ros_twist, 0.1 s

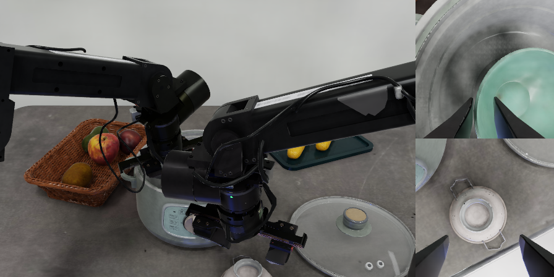R 138 -79 108, 30 -17 -94, -47 -88 1, 67. L 336 52 113, 41 -1 -91, 30 -94 15, 17. Camera -331 -7 581, 86 -2 -50, -2 -100 0

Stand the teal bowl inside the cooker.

right_twist: {linear: {x: 0.000, y: 0.000, z: 0.000}, angular: {x: 0.00, y: 0.00, z: 0.00}}
right_gripper: {position: 0.068}
left_twist: {linear: {x: -0.011, y: -0.001, z: -0.018}, angular: {x: 0.00, y: 0.07, z: 0.00}}
left_gripper: {position: 0.018}
